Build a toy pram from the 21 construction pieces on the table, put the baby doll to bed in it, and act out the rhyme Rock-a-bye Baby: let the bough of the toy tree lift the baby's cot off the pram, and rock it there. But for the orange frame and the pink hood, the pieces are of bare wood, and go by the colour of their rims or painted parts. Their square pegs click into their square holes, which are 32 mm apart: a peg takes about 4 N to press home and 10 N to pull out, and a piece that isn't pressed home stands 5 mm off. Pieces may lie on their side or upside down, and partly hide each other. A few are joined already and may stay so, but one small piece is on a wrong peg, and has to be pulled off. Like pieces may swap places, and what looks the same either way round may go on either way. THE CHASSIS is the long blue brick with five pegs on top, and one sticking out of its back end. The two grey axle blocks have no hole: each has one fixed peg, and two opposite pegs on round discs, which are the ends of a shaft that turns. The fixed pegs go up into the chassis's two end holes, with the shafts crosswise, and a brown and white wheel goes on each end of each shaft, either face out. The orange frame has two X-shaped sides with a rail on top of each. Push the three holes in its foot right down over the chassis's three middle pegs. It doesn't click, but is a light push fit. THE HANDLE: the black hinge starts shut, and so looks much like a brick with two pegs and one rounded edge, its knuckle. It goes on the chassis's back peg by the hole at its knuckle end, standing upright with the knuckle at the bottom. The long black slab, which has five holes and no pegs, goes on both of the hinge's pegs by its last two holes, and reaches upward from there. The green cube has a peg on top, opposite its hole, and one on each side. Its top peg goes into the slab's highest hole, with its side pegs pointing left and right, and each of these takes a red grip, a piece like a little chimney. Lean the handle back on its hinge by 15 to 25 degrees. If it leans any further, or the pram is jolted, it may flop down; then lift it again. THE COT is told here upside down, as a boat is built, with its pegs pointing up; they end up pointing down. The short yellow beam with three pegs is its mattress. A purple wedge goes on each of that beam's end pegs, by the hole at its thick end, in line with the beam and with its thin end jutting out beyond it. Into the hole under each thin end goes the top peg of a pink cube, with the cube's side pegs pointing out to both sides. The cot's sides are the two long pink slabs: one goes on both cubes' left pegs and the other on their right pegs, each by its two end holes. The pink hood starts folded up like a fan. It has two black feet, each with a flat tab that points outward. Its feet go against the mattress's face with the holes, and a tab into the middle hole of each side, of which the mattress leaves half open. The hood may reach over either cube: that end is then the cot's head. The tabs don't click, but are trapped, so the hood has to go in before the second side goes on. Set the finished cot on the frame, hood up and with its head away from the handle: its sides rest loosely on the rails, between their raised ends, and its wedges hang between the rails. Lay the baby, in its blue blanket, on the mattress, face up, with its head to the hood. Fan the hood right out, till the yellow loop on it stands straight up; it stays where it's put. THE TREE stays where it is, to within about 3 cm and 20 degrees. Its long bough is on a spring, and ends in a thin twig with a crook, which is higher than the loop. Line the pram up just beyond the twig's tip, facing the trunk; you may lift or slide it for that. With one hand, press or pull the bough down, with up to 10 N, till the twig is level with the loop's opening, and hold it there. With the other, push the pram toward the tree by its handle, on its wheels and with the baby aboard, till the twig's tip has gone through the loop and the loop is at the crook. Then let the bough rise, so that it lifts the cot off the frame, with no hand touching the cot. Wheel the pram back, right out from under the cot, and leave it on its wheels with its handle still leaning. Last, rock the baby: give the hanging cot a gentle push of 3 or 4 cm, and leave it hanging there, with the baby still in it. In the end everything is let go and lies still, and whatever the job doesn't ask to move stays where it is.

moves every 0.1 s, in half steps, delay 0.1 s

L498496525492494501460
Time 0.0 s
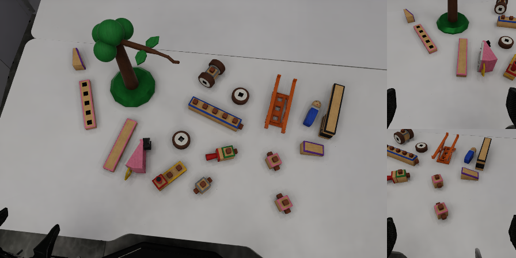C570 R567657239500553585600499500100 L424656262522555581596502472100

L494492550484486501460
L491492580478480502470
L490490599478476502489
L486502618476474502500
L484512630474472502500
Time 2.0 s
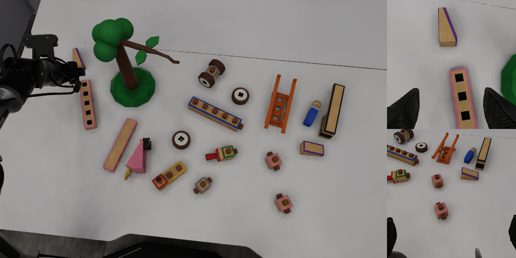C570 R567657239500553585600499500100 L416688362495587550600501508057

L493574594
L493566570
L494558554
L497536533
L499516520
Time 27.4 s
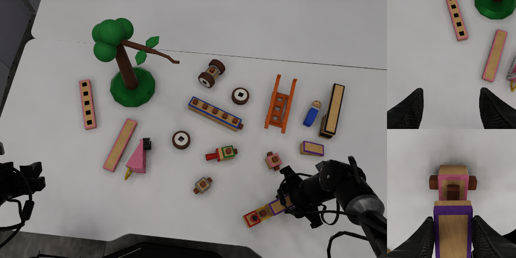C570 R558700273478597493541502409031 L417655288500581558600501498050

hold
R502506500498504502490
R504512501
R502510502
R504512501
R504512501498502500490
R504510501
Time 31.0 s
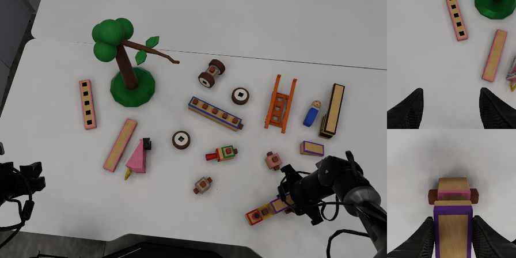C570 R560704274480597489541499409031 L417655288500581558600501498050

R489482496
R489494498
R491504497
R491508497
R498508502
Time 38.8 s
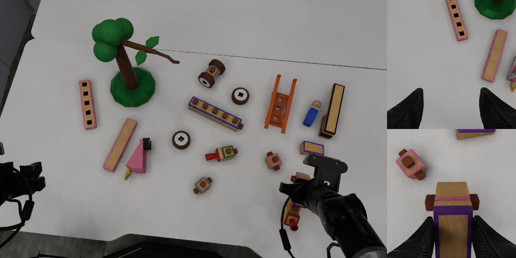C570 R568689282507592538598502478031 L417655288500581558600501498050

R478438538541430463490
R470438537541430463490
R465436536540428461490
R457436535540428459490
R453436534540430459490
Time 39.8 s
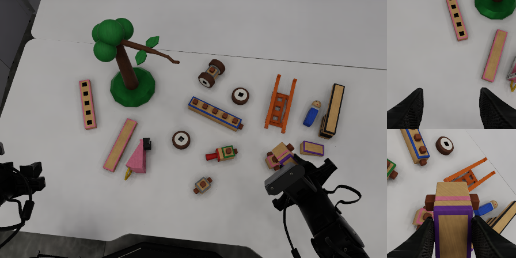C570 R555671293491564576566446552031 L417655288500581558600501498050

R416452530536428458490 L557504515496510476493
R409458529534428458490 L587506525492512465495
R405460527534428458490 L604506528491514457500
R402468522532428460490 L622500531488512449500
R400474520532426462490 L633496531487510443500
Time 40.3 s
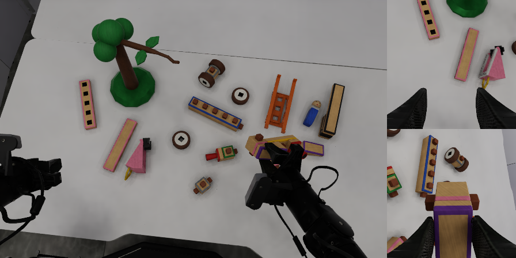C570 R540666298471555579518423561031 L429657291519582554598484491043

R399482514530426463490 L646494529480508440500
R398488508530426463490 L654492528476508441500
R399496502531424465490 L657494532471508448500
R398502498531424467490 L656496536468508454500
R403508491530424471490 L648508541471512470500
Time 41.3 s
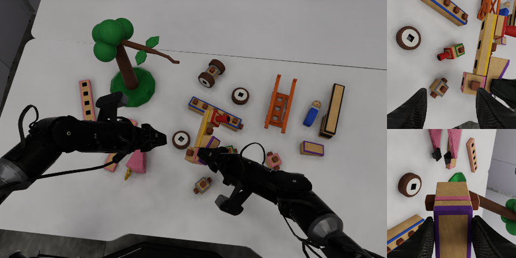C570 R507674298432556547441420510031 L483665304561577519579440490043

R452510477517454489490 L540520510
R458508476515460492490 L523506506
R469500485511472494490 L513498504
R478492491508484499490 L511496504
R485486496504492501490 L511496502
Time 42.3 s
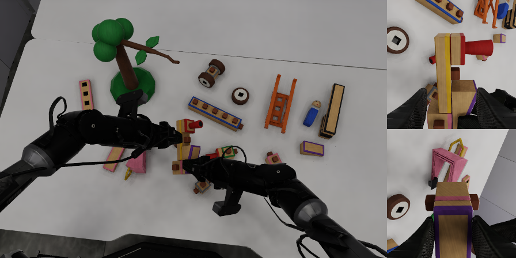C570 R499678294425559532435425485031 L490669306562577516578439490043

R498494498
R498494500
R500496500
R500496500
hold
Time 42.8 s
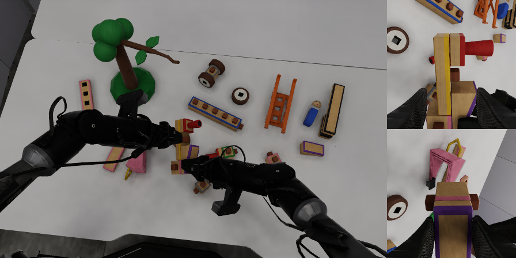C570 R499677293425558532436425486031 L490669306562577516578439490043

hold
hold
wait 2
L505508503498500498500
L508518509497500494500
L510522511497500494500
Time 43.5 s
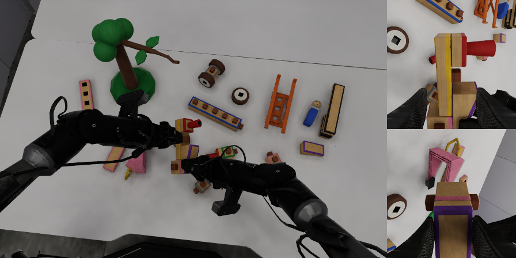C570 R499677293425558532436425485031 L491670306562577515578438490043

L509522509497500492500
L513524506
L516526501498502498500
L516526497
L515524495
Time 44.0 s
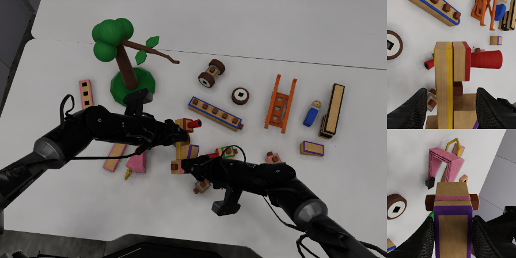C570 R499677293425558532436425485031 L493673308565574514576435491043

L515518495
L514516498
L512514498
L512512498
L512512498
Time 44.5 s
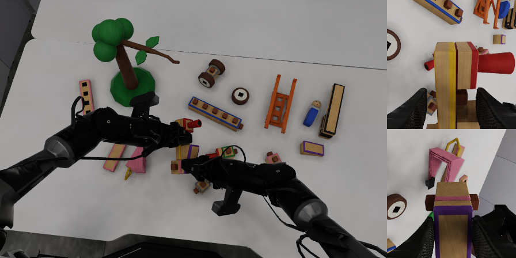C570 R499677293425558532436425485031 L496677308565575513576436491043

L510508498
L506504499
L504502499502500500472
L504500497502500500472
L504500497502500500485
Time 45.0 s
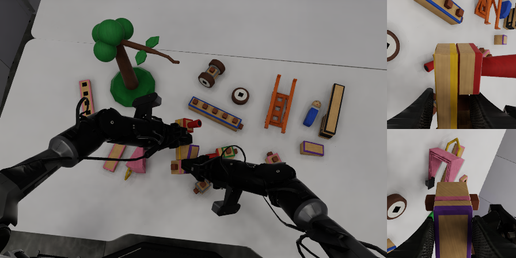C570 R499677293425558532436425485031 L497678308565575513576436490029

L502502498500498500489
L500502498500498500490
L500502498500498500490
hold
hold
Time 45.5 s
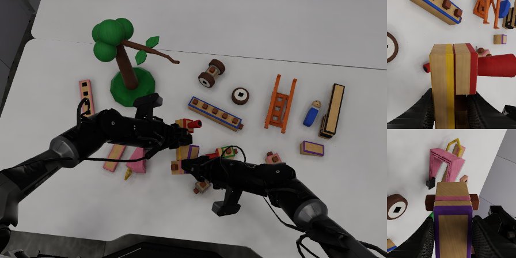C570 R499677293425558532435425485031 L497678308565575514576436489027

hold
hold
hold
hold
R498498502502498502519
R498498502502498502519
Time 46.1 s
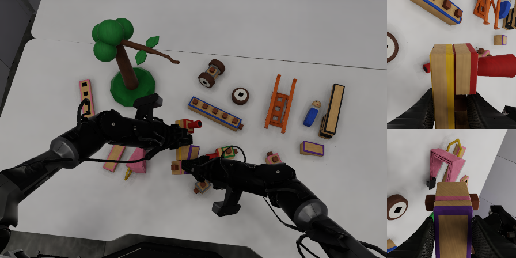C570 R499677293425558532435425485033 L497679308565575514576436490027

R498498500500500502513
L502496500
R502504502 L502496500
R504504501 L502496500
R502504502 L502496500
R517492495 L501498492507514505490
R535480488 L502500486514524510490
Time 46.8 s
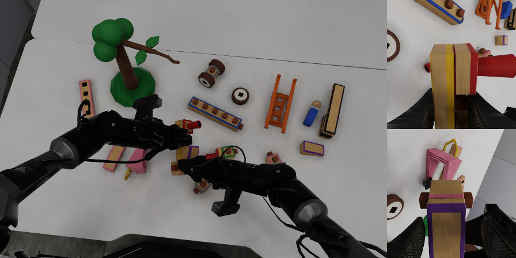C570 R498676293424557532437424484048 L497679308565575514576436490027

R545476479500504498500 L500502478523536515490
R548478468500504500500 L500504476529544518490
R547484480497504507500 L498504474533550519490
R550486498494506515500 L496502472536554521490
R550488524494506523500 L494500475536554521490
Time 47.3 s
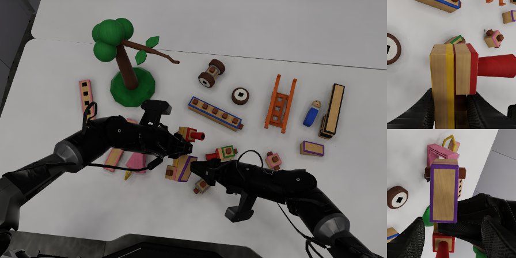C570 R506671291424555534438423486048 L497681304560580511577447464027

R549486543495506529500 L492500477534554521490
R522496539496504525500 L493500481531548519490
R497504533499502516500 L494498485529544516490
R489506518499500508500 L494496491525538514490
R493504507 L495496493522534513490
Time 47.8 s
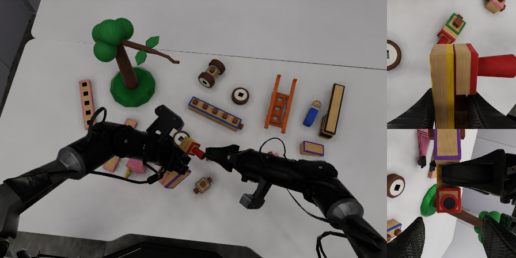C570 R512669298418544537450414492048 L496682299552585508565467432027

R496502501 L495496495515522508490
R496502499 L498494498511514504490
R496502499 L498492502506506501490
R496504499 L498494502
R496502499 L498494502
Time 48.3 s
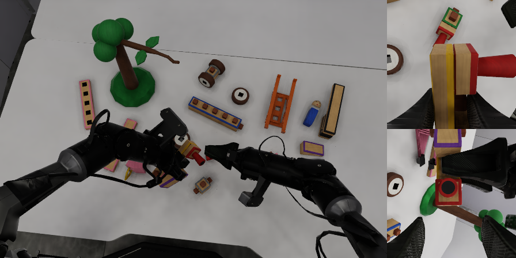C570 R512669298418544537450414492048 L495683298549587508558474423027

L498494502
L500496502
hold
hold
hold
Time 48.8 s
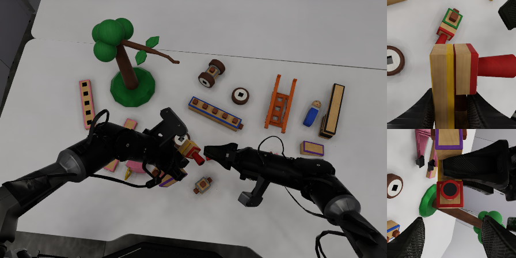C570 R512670298418544536451414491048 L495682298549587509557475422027

hold
R492506503
R485512506498498498500
R483514509
R485514510
R484516513
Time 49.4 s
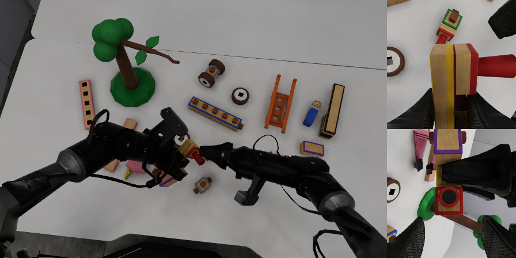C570 R509671299417543534451413491048 L495682298549587509557475422027

R482516515
R484516515
R488514514
R490512512
R490512512
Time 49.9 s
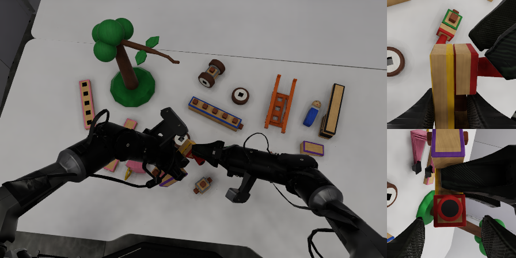C570 R505673300416543534451413491048 L495682298549587509557475422027

R492510511
R494512511
R491512509
R495510509
R499508506
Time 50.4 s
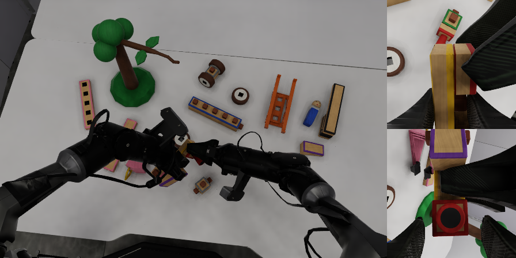C570 R502675301416543534451413491048 L495682298549587509557475422027

R505504505499502496471
R505504505499502496471
R505504505499502496483
R505502503500502498490
R505502503500502498490
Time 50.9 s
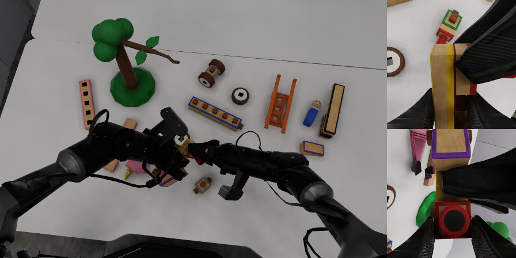C570 R502675302417544534451413491031 L495682298549586509557475422027

R505502503500502498490
R505502503
R503502504
R502502502
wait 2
R504502499 L495502507
R506500497 L490504514502496502490
R505500493498498500490 L487504520
R504502489 L486506525502494502490
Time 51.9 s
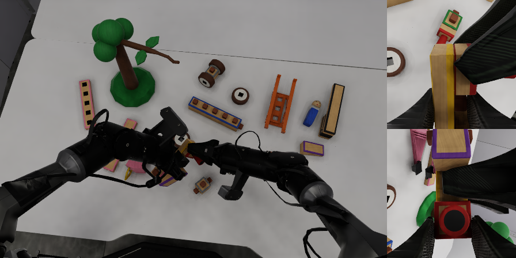C570 R502675302417545534450414491031 L495682298549586509557475422027

R504500487 L482506527502492502490
R503500483498496502490 L479508534504490501490
R503502481 L476510538504490501490
R504502477498494502490 L472512543504488501490
R504502475498492502490 L471512547504484501490
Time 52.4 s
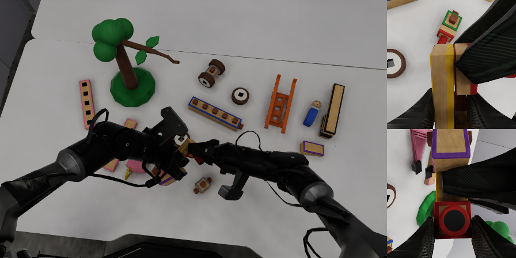C570 R502675302417545534450414492031 L495681298550586509556476420027

R504502473498492502490 L470514551505482503490
R503502471498492502490 L468514552505482503490
R503502469496492503490 L464514556505480503490
R503502467496490503490 L461516563507478503490
R503502467496490503490 L462516565507478503490
R503502467496490503490 L461516563507478503490
R503502467496490503490 L461516563507478503490
R503502467496490503490 L461516563507478503490
R503502467496490503490 L461516563507478503490
R503502467496490503490 L461516563507478503490
R503502467496490503490 L461516563507478503490
R503502467496490503490 L461516563507478503490
R503502467496490503490 L461516563507478503490
R502502463496490503490 L456518570507476503490
R502502461496490503490 L453518576509474503490
R502502461496490503490 L453518576509474503490
R502502459496488503490 L450520581509472505490
R501502457497486505490 L447520587509472505490
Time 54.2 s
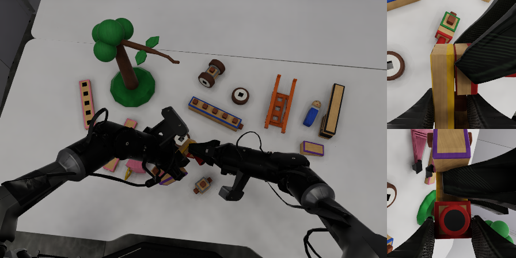C570 R502674302418545535449414492030 L496681298550586509554476419027

R501502457495486505490 L445522588509470505490
R498502462497488505490 L462514567509478503490
R496494474499492504490 L487508530504488499490
R497492480499492504490 L491508520502492500490
R497492482499494506490 L493508517500492500490
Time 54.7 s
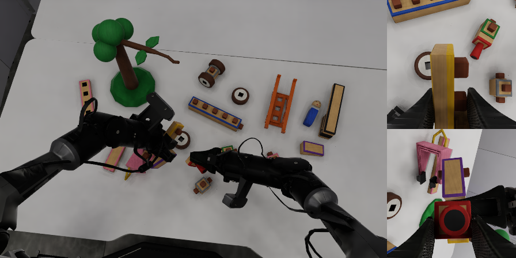C570 R503676297417546530449414491030 L488684310546587519564482426027

R495492485499494506490 L494508513500494500490
R496492486501494506490 L496508511
R496490488501494506490 L496506511
R496490488501494506490 L496506511
R496492490501496504490 L497504509
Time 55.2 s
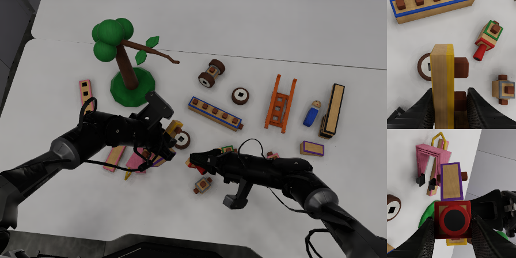C570 R503675296416546529450414491030 L488684311546586520565483426027

R499496492 L499504504
R499498496
hold
hold
hold
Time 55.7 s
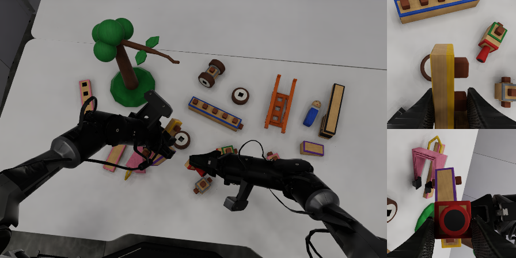C570 R503675295415544528451413490030 L487685312546586521567482427027

R512496486496504501490 L484498513
R522490472492508501490 L470498527502498500490
R522490470478524503490 L448474527506494499490
R514490473466536505490 L434450517510492498490
R513496482455550509490 L421426500514488498490
R514500486447560512490 L411416488516486499490
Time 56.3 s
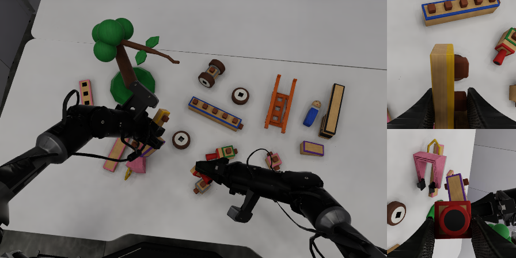C570 R506672290418546533453412505030 L478680318545585528571485431027

R518504487444564515490 L412422480516486501490
R522506488444566517490 L413432475514486502490
R525510490445568521490 L423446472512486502490
R525512490445568521490 L430454469511488502490
R522516497445568523490 L438462469508488501490
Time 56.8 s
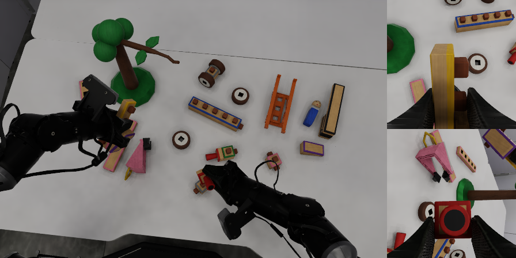C570 R510672286429552548476418552030 L462664316541580543577494437027

R518520501447568525490 L445466470508490501490
R511524508447568525490 L464482475504494501490
R504528514447566525490 L483494482
R489532522447566525490 L494502487
R474536530447566525490 L496504488
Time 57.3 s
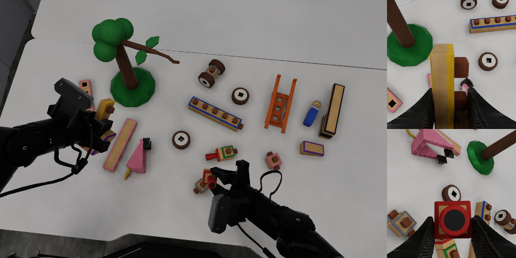C570 R512676286444560557518442580030 L454659314538578550581497442027

R459546535447568523490 L498504488
R449554535447570521490 L498504488
R436568529448570516490 L498502490
R427576522450572516490 L499500494
R420588509454572514490
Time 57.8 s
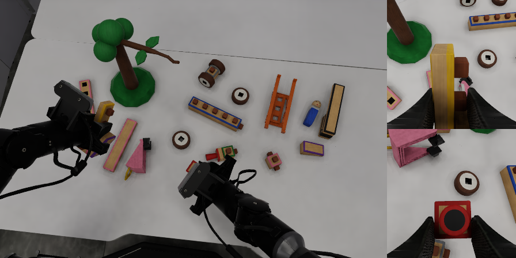C570 R502686292460573555562478575030 L453659313538578549581497442027

R419594499457574509490
R427594487464566506490
R438590480470560503490
R463578484482540501490
R482568489492524499490
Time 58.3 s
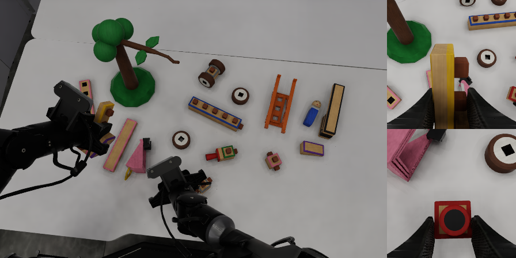C570 R487705291477585547590500544030 L453659312538578549581497441027

R493542495497510496490
R496520501
R494504503
R494500503
R496500503
